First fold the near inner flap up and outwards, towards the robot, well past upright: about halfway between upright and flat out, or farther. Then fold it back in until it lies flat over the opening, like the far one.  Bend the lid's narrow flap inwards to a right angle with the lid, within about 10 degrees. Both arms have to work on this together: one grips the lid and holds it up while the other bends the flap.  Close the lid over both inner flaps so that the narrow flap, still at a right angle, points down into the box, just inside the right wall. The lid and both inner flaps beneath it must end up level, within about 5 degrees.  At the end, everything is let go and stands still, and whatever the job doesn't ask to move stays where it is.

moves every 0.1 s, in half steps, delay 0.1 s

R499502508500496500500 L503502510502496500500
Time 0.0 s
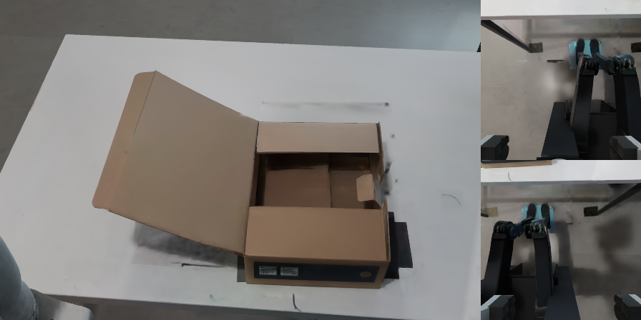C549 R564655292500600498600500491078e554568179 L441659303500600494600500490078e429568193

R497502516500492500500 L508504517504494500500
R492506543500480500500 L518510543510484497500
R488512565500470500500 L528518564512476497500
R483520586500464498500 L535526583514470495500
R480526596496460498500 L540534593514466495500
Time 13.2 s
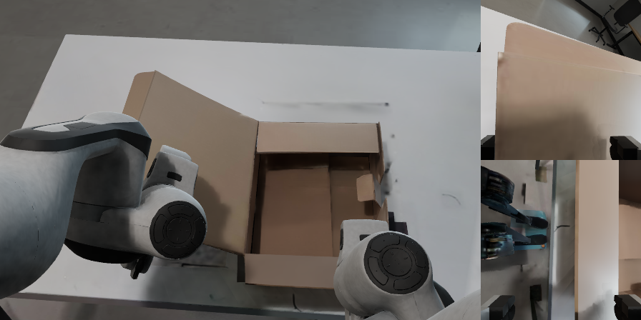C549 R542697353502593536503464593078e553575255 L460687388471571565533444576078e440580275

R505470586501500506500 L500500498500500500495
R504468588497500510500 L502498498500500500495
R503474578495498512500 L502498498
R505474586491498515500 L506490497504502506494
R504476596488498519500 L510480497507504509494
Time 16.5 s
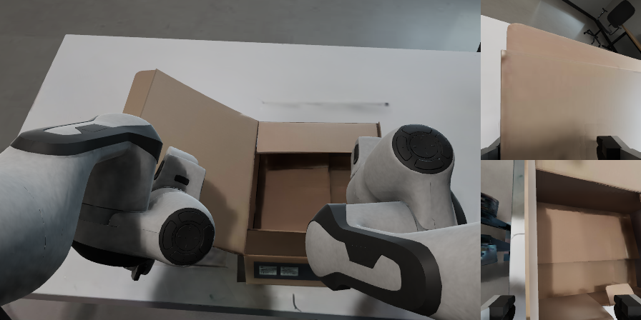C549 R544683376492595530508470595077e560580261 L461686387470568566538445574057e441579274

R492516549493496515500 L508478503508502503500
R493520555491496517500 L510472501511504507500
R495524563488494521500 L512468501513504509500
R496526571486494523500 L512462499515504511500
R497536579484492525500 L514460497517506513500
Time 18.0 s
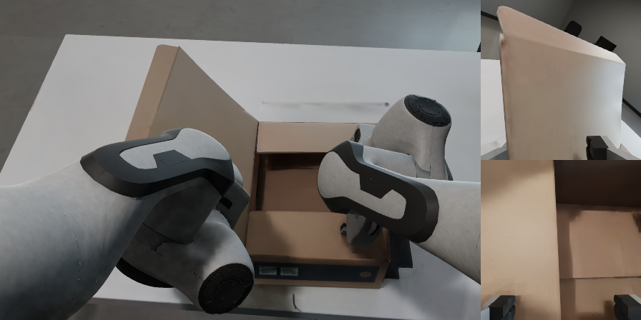C549 R545702396475596511509491599077e567606282 L473674385469545584569450553043e446575267

R500496498 L490504501498496496500
L492502503
hold
hold
hold
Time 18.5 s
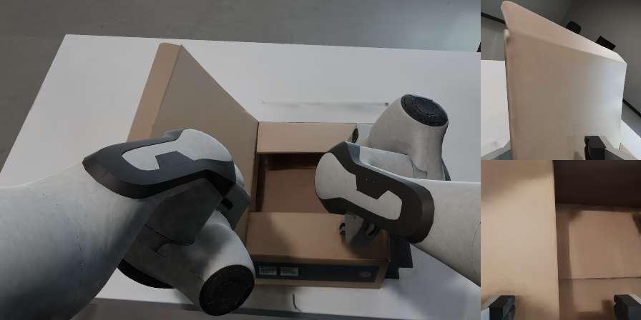C549 R545702396476596512509490599077e567606282 L473674385469546583569450553039e446575267

hold
hold
hold
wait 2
L504500500
L504500500
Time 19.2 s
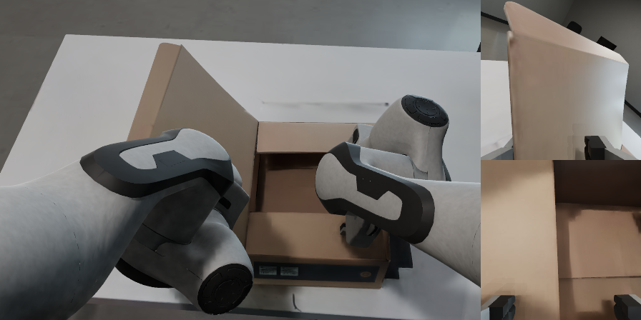C549 R545702396476596512509490599077e567606282 L472674385468546583568450554039e446575267

hold
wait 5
R498492498 L502498502
R500484498 L504496502502500500500
R500468498498500502500 L506492501506500499500
R502452498 L510488503508500499500
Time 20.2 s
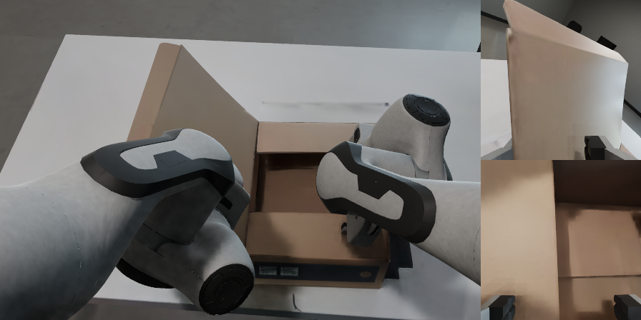C549 R546701396476596512509489599077e567605281 L472674385469546583568450554039e446575267

R502438498496500504495 L512484503510502501500
R502430496496500504495 L514482505512502501500
R502422496494502504494 L518478502512506505500
R502420498495502506494 L522474502515510507500
R502420498495502506495 L526470500515514513500
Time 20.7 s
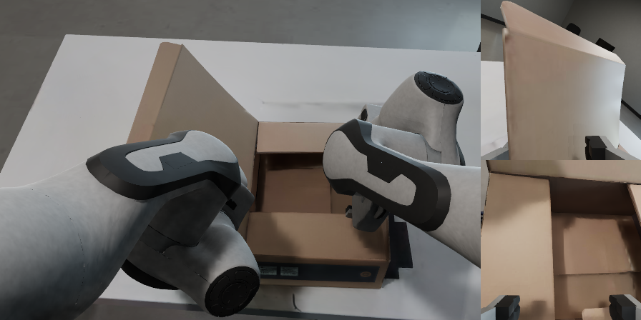C549 R546689397475596513510489599065e567600278 L474673385468544584569450552040e447575267

R502420502495504506494 L530466497515516515500
R502422504495504506494 L534462497516518519500
R501420506495504506494 L536458495516520521500
R501420508495504506494 L538456493514520523500
R501420510495504506494 L537454491514522525500
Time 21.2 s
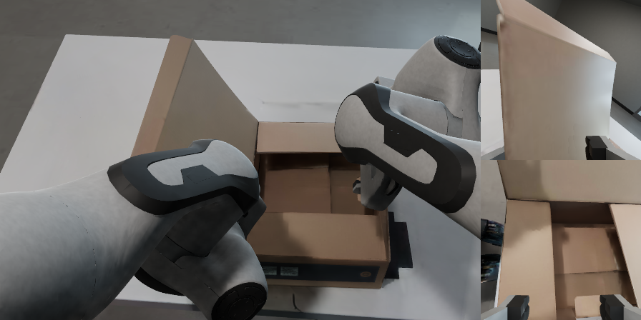C549 R547674396473595513511490599047e567594274 L478671385471537588577454544040e448575266

R501420510495504508494 L537454489514522525495
R501420510495504508494 L537454487512522527495
R501420510495504508494 L535454487512522527494
R501418510495504506494 L537456487512524527500
R501418510495504506494 L537458485510524527495
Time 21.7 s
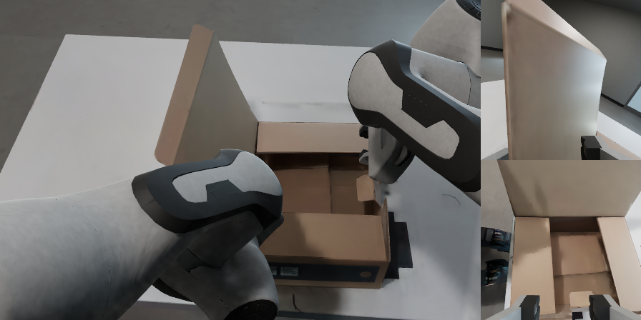C549 R547659397470595512513492599029e567592272 L485667385477530593587464533033e449575265

R501418510495504508494 L537460483511524529495
R499422510495504508494 L537462483511524529500
R497426510495504506494 L537466483508524527500
R485442511495504506495 L539468483508522527496
R473456512496502504494 L539470483506522528500
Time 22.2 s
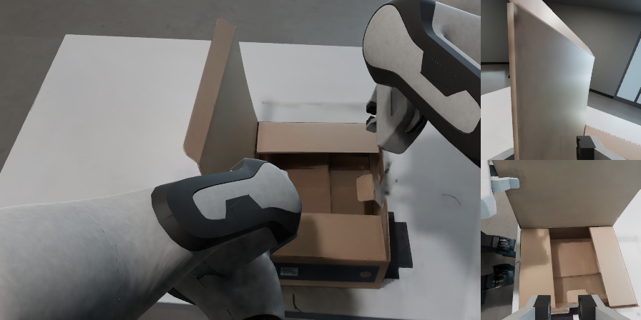C549 R548645398468594512515493599011e567590271 L492665384485525596595477521026e450575264

R461470513 L541472482506524528495
R453478514496502502495 L543474484506524528500
R451482516496502502494 L543476484504524528500
R451482518 L545478486505526530500
R453484518496500500496 L547480486503526530495
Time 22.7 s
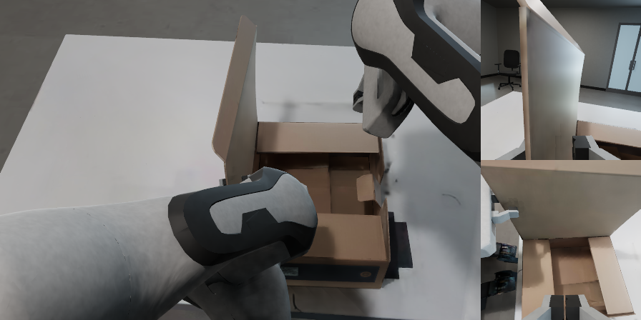C549 R541638398466593512516493599006e565591272 L498664382492523597599493510020e451574264

R456486520496500500495 L547482488500526528495
R466490521 L547486490500524528494
R474496522 L547488492500524528500
R486502519 L549490492501522530500
R496506518 L550494494503520530500
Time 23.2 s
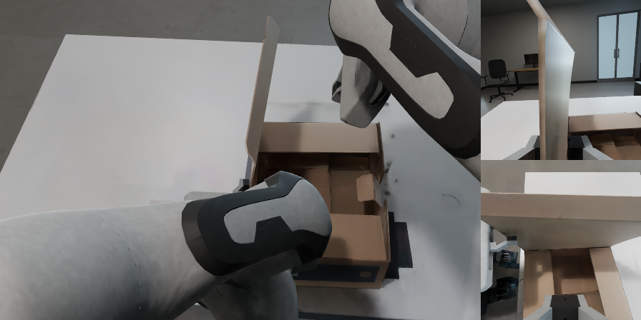C549 R533634399465593512515493599000e562592273 L505663381499524597599510499013e452575263

R499508516 L550498496503514530495
R501508514 L550504498505510530495
R501506514 L550508500504506528500
R501506514 L550508500504504528500
R501506514 L548510500504502528495
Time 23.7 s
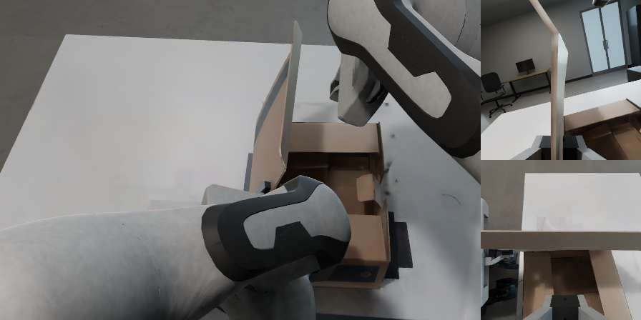C549 R533634399465593512515494599000e562592273 L511663379501523597596528493005e455575264

R501506514 L544512502504502526495
R501508512 L534508503504500518495
R499508512 L530508503503500516507
R499508512 L526508504505500514500
R499508512 L526508504505500514500
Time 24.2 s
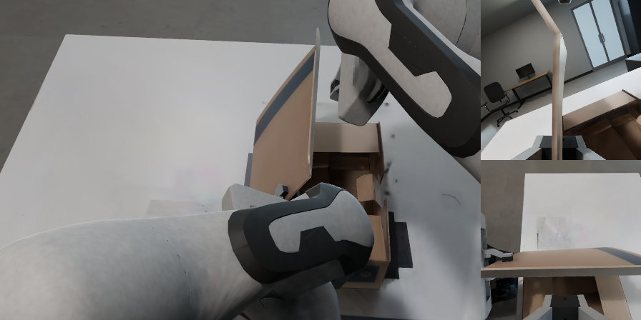C549 R533634399465593512515494599000e562593274 L517665379499523597591541492005e458578265

R499508512 L524508504505500512500
R499508512 L524508504503500512500
R501504514 L524508504503500512500
R503496516 L520506504503498508500
R505488514 L514504505504498504500
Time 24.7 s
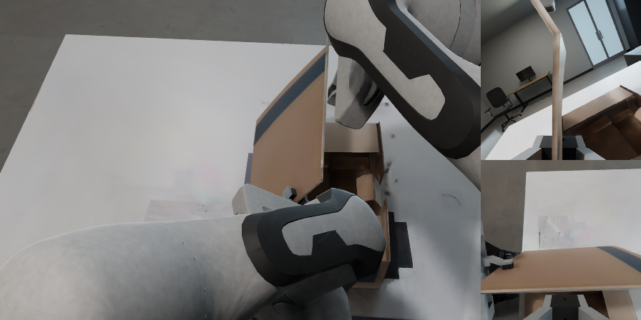C549 R532637399465593509515496599000e562594275 L520666378498522598587548491004e460579266

R507484507 L510502505
R506484503 L508500505
R506486501 L508500505
R504486502 L508500505
R504488500 L508500505
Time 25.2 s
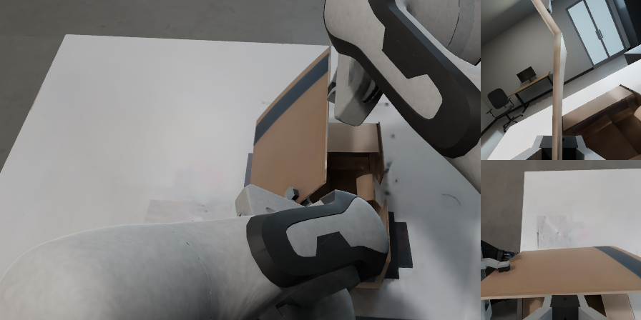C549 R532637401465593509516496599000e562596276 L521667378497521598587549492005e460579266

R504488500 L508500505
R504488500 L504498506
R504488500 L503498506
R504488500 L499496506
R504490500 L497494506
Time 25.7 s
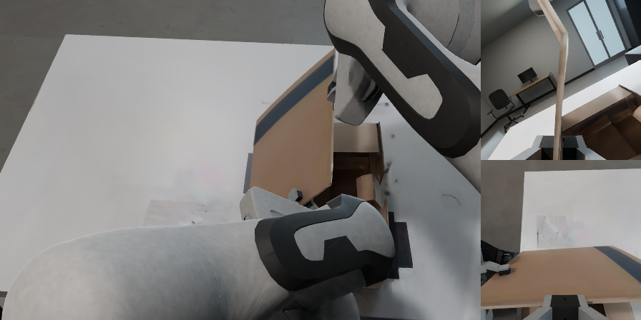C549 R532636401465593510516496599000e561596276 L522667378497520598587549493005e461580267

R504492500 L497494506
R504494498 L497494506
R502496498 L497494506
R502498498 L497494506
R502498498 L497494506
R502498498 L497494506
R502498496 L497494506
R502498496 L497494506
R502498496 L497494506
R502498496 L497494506
R502498496 L497494506
R502498496 L497494506
R496502496 L497494506
R490506497 L497494506
R480518496 L497494506
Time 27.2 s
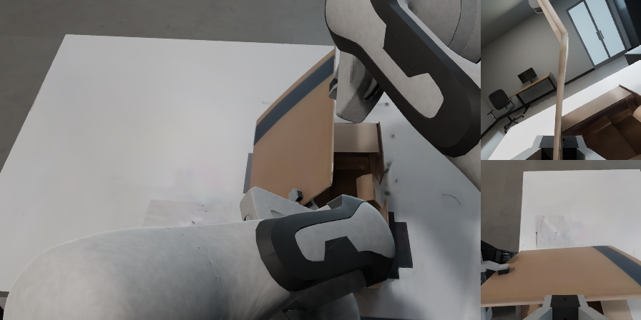C549 R533635401466593510516495599000e561596276 L522668378497520598587549493005e461580267

R470530497500502498500 L497494506
R470540497 L497494506
R472544498 L497494506
R486542497504502502500 L497494506
R498540498504502504500 L497494506
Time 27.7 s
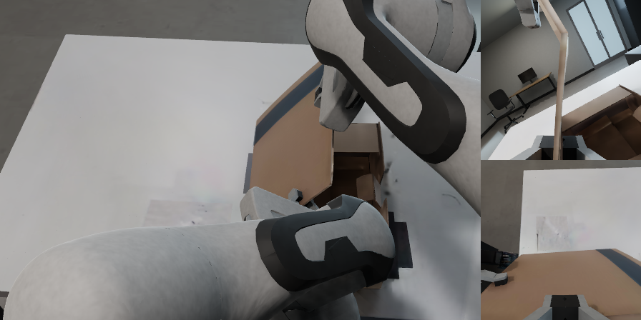C549 R528640401466594510516496599000e560596276 L522668378497520598587549493005e461580267

R514532495503502510500 L497494506
R523524490503502514500 L497494506
R531514489504500518500 L497494506
R533506487504498522500 L497494506
R531504485504498526500 L497494506
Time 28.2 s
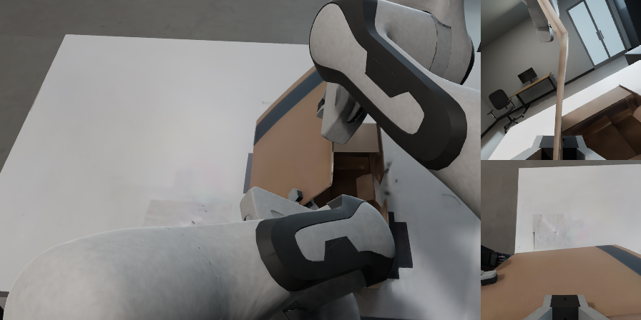C549 R531646401464593511518495598000e562596276 L522668378497520598587549493005e461580267

R529504483506498528500 L497494506
R529508483507498534500 L497494506
R527510484507498538500 L497494506
R525514484508498542500 L497494506
R521516486510500543500 L497494506
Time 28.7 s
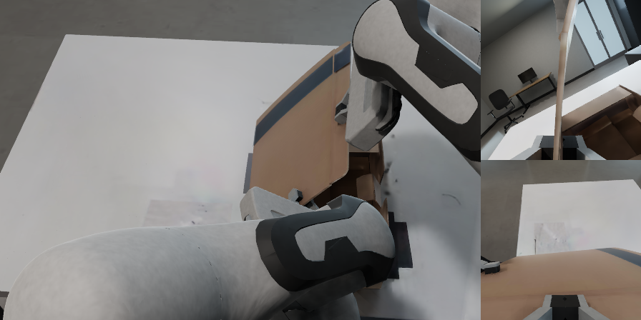C549 R537647400450586513519497598000e568594274 L522668378497520598587549493005e461580267

R511512489509500533500 L497494506
R505514490509500529500 L497494506
R499514492508500527500 L497494506
R496510494508500523500 L497494506
R496512496508500519500 L497494506
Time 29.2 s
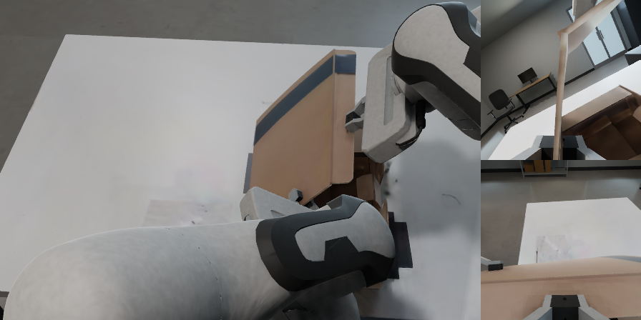C549 R540650399437576514520498598000e573594272 L522668378497520598587549493005e461580267

R494514499508500517500 L497494506
R494514501507500515500 L497494506
R492514503507500515500 L497494506
R492514503505500514500 L497494506
R492514505505500512500 L497494506
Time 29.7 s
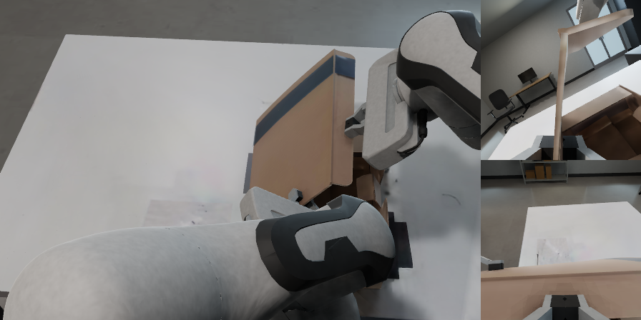C549 R540652398434574515520498598000e575594272 L522668378497520598587549493005e461580267

R492510505507500511500 L497494506
R494508504507502511500 L497494506
R494506504507502511500 L497494506
R494504504507500511500 L497494506
R494504504507500511500 L497494506
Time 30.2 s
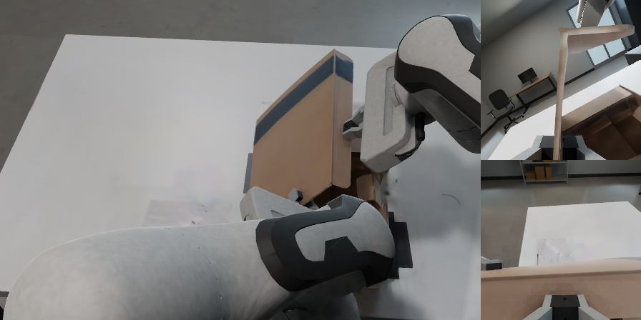C549 R539653398434573515520499598000e575594272 L522668378497520598587549493005e461580267

R496502504507500511500 L497494506
R496502504507500511500 L497494506
R496502504507500511500 L497494506
R496502504507500511500 L497494506
R496502504507500511500 L497494506
R496502504507502511500 L497494506
R498504502505502510500 L497494506
R500504502503500506500 L497494506
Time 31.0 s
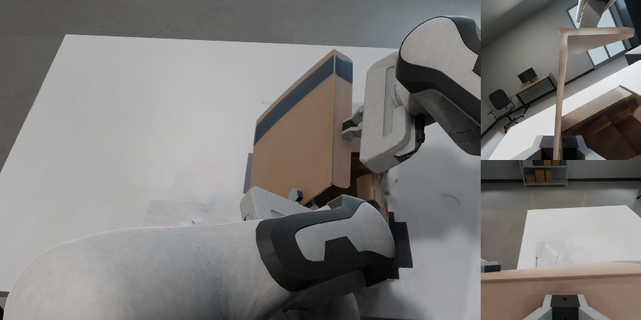C549 R539653398432571516520497598000e575594272 L522668378497520598587549493005e461580267

L497494506
L497494506
L497494506
L497494506
L497494506
L497494506
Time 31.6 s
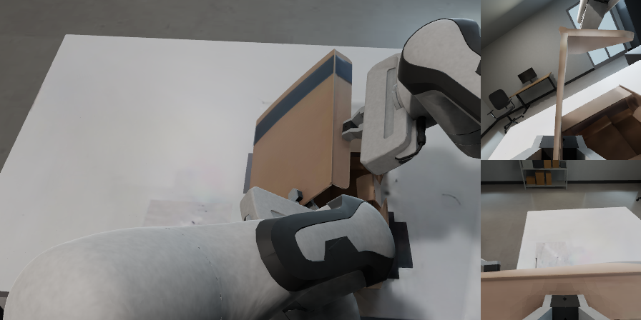C549 R539654398431570516520497598000e576594272 L522668378497520598587549493005e461580267

L497494506
L497494506
L497494506
L497494506
R502494500 L497494506
R504488500 L497494506
R512474499 L497494506500500500500
R518460498 L497494506
R518454498 L503498506501500506500
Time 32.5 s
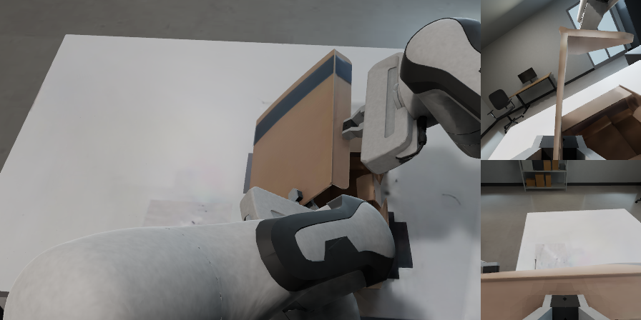C549 R539653399430569517520496598000e577594272 L522668378497520598587549493005e462580267

R516452495 L508502505501500512500
R507460491 L516508505502500518500
R499468490 L524514504502498524500
R493478489494500497500 L530518503502498528500
R491486489494500497500 L532522503502500528500
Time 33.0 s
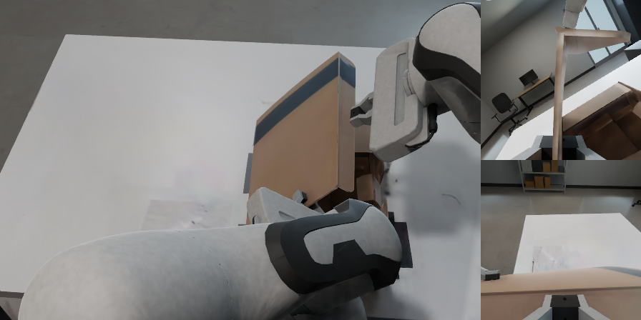C549 R541648400430568519520494598000e577594272 L524669378495519598583556493005e463581267

R493498491493500491500 L532524503502500528500
R495510490493498487500 L530524503502500528500
R495522492494498482500 L528524504502500528500
R499534494494498476500 L526526504502500528500
R501544494494498474500 L526528504502500528500
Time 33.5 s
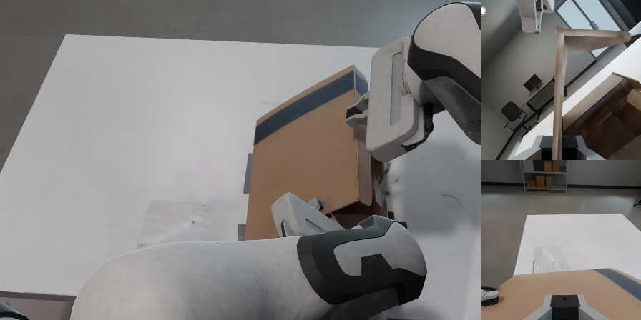C549 R540648400430569518519494598000e576594272 L530673378492516598572570495005e469586269

R504548498496498472500 L524528504502500528500
R504548500496498472500 L522530504502500528500
R504548502498498474500 L522530504502500526500
R504546502498498474500 L521532506502500526500
R506546501498498472500 L521534506500500528500
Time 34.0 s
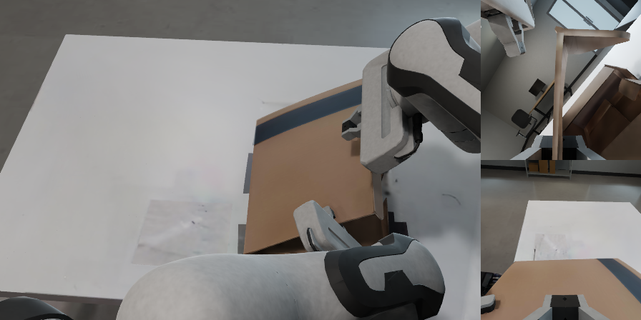C549 R539656400437576515515492599000e574595273 L535679377489513599559581496005e474591271

R506546501498498472500 L519534506500500528500
R506544501498500472500 L517534507502498528500
R506544501498500472500 L513528507502498522518
R508542501498500472500 L509524507502498518518
R508542501498500474500 L502514504499500512516
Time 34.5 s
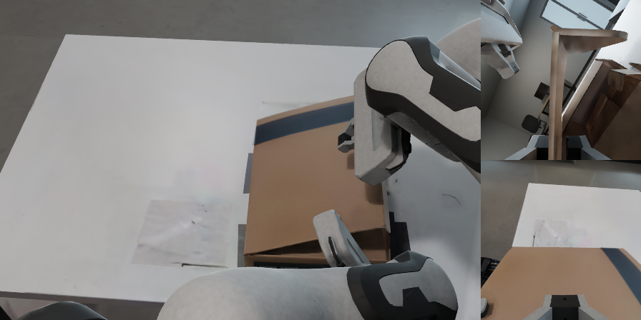C549 R539663400445582514511490599000e572597275 L539685377487509599546589498018e478597273

R510542501498500474500 L502506496497500510500
R518544500498502476500 L500498474497500508500
R524546500498502478500 L498492454497500506500
R532548497496504482500 L494488430
R538548497497504486500 L488486409496502504500
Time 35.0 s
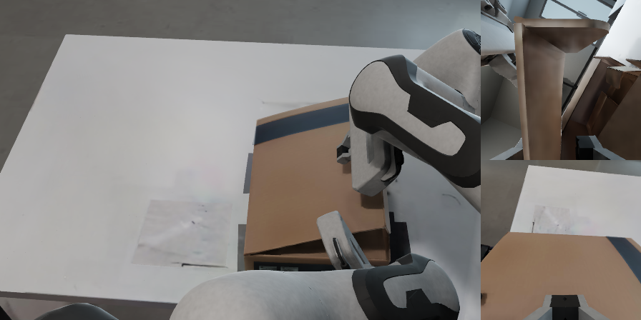C549 R540671400451586514509489599000e571599277 L539686378486508599544590499025e480599273

R540548497499502488500 L468482402494502501505
R542548496499500488500 L447476402490502495505
R538542495499500488500 L417470421485502487510
R534536495499500490500 L394468439482500481508
R528528496499500490500 L386472454478502480500
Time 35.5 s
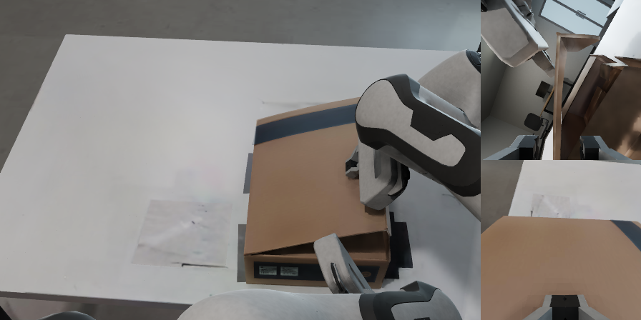C549 R545680400453587514510490599000e572602278 L536686367486510598545589497034e478593269

R526526496499498490500 L378474460476502478507
R524526496499498490500 L378474462476502478507
R526526496501498490500 L382474458478504478505
R526528496501498490500 L388472455480504478509
R526530494499498490500 L389470451480504478509
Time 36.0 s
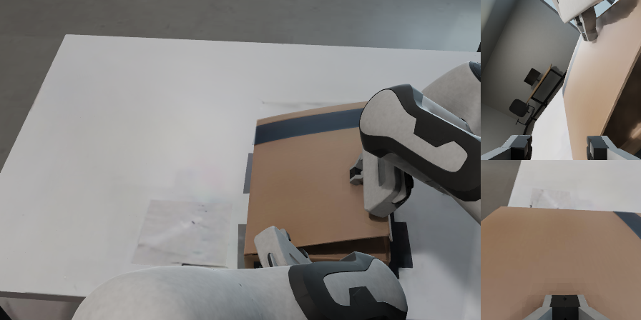C549 R547684400453587514510490599000e573603279 L517683366485524596558581489044e467582265

R526530494499498490500 L389468449480504478505
R522522494499498490500 L417474451485504483500
R522522496499500490500 L415472449485504483508
R522524496499500490500 L415474449485504483508
R522526496499498490500 L405474448482502479506
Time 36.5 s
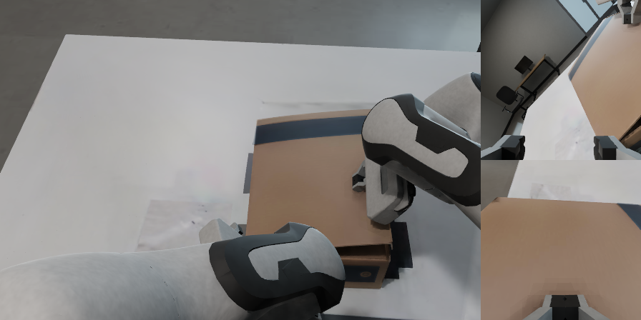C549 R549689400453587514510490599000e574605280 L501678365486535593568572483055e456574260

R520522496499498490500 L419478451487504485500
R520524496499498490500 L415476449485502483509
R522524496499498490500 L413476447485502483509
R522526496499498490500 L405476444482502479505
R520522496499498490500 L423480446487502485500
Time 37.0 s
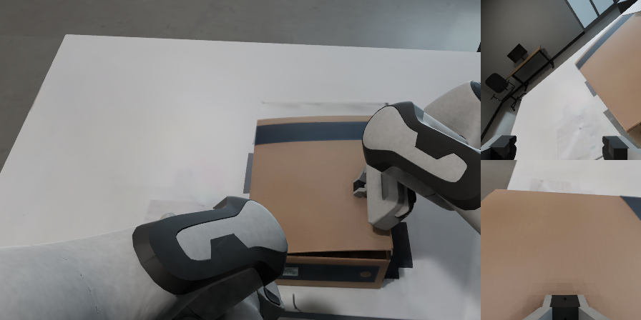C549 R550693400453587514510490599000e575607281 L487674364488544589576562479066e448569255

R520520496499498490500 L419478445485502483508
R518518496499498490500 L419478443485502483508
R518520498499498490500 L409478442482502479505
R518520498501498488500 L411480443482500481500
R518522498501498488500 L417480443485500483500
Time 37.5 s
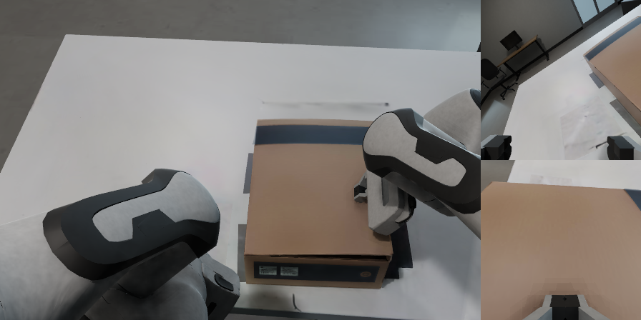C549 R551696400453587514511490599000e575608281 L472670363491553585583551477074e441566249

R518516498499498490500 L447488446489502489500
R516512497499498490500 L475496448493504493500
R516494497499498490506 L494504448496506496500
R516478497499498490506 L502508450496506496500
R517448492499498490509 L502508452496506498500
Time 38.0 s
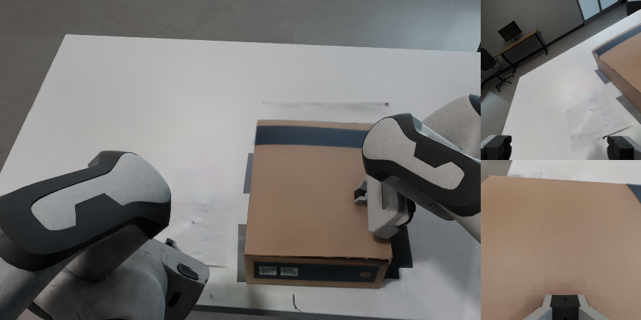C549 R551698400453587514511490599000e575609282 L464667362492556582586546477074e437565246

R519420488499498490509 L502506452496506498500
R530402477499498490522 L502506454496508498500
R539394463495498490519 L502506454496508498500
R540410456493498493509 L502506454496506498500
R546418446493500493519 L502506454496506498500
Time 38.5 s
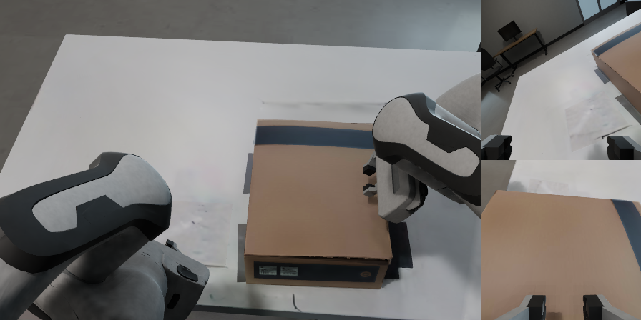C549 R554686400454587516510487599028e576603278 L464667361493556582586545477074e437565246

R547422442493500493521 L502506454496506498500
R545428442494500495511 L502506454496506498500
R541430442494498495519 L502506454496506498500
R537434445494498497521 L502506454496506498500
R530442449494498497511 L500502458496506498500
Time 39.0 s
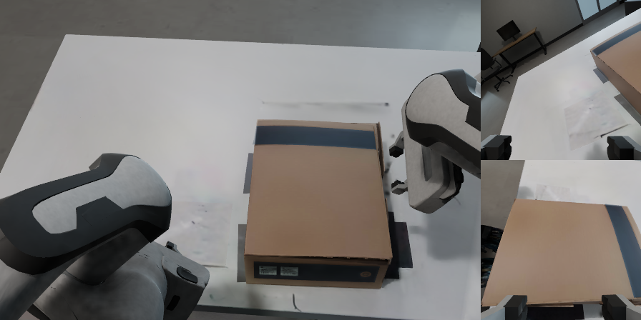C549 R562673395456588516510488599065e578595272 L464668360493557582586545476074e437565246

R526450454 L499500466
R521460460 L496498480
R515470465 L495500490
R513474467496500498510 L496502494
R511476469496500498510 L496506496
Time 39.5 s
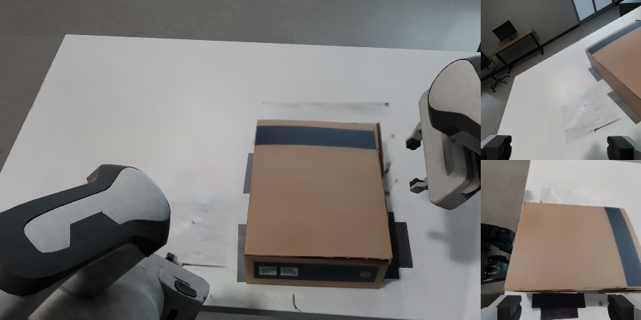C549 R566666391456589515510488599070e578590268 L464667356496558582586544474074e436564243

R511474469496498498505 L496506496
R513472469 L496506496
R513470469 L496506496
R514472471 L496506496
R510478471 L496504496
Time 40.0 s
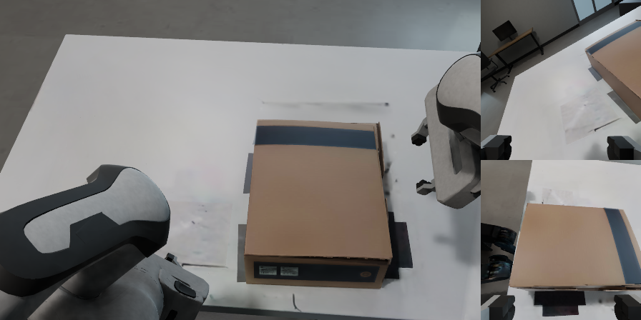C549 R568663390456588515509488599078e579588266 L464668356496558581586544473074e436564243

R506484473 L498502498
R504488476
R504488476
R504488478
R504486478
R504486478
R504486478
R504486478
R504486478
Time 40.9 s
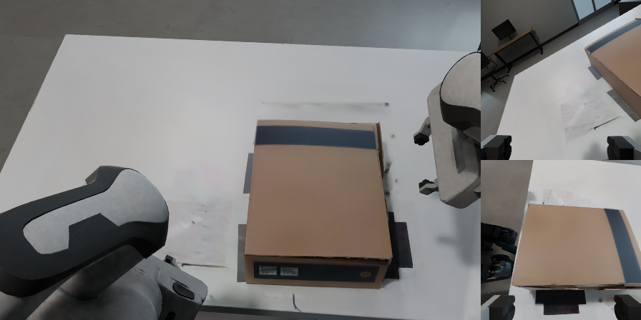C549 R568662389456588515509488599078e579588265 L464668356496558581586544473074e436564243

R504488480
R505492486
R503496492
R502502498
R502504500
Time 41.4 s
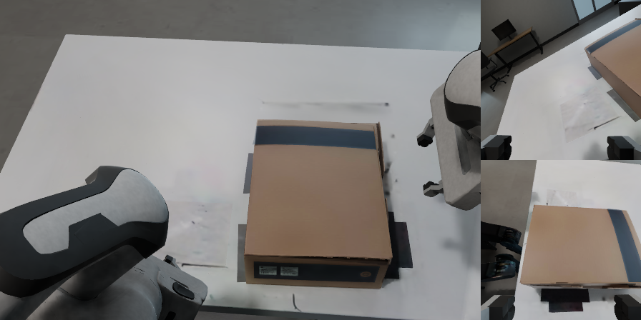C549 R569660386456589513509490599078e578586263 L464668356496558581586544473074e436564243

R502506502
R502504504
R502502504
R504502504
R504502504
R504502504
R502502504
R502502504
R502502504
R500502504
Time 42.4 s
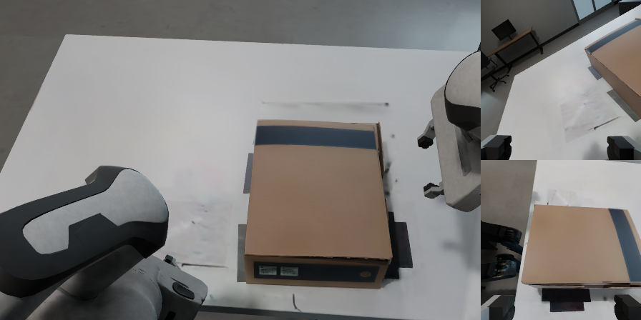C549 R569661386456589513509490599078e578585263 L464668356496558581586544473074e436564242

R500502504
R498502504
R498502504
R498500504
R498500504
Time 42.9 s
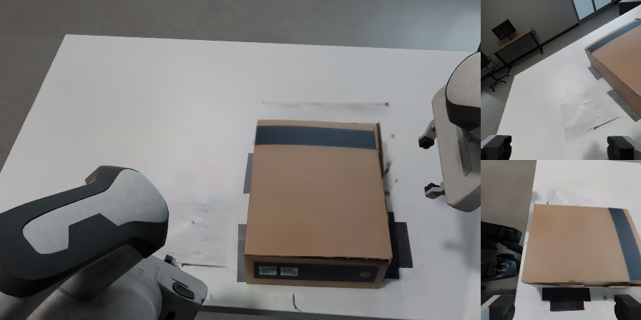C549 R569661386456589513509490599078e578585263 L464668356496558581586544473074e436564242

R498500504
R498500504
R498500504
R498500504
R501500506
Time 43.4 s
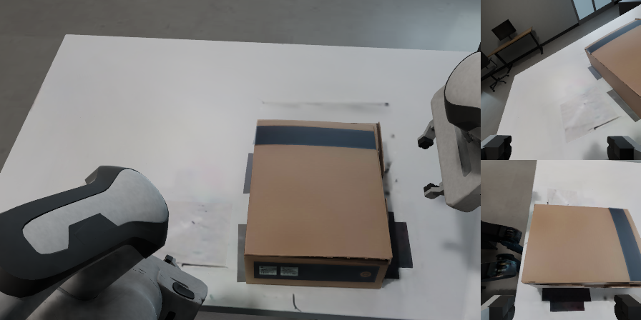C549 R569661386457589513509490599078e578585263 L464668356496558581586544473074e436564242

R501500506
R503500506
R503500506
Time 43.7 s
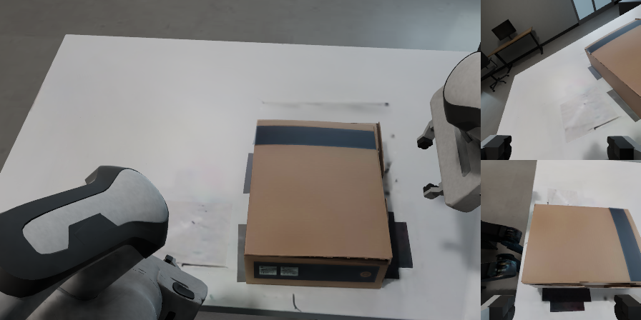C549 R569661386457589513509490599078e578585263 L464668356496558581586544473074e436564242

done
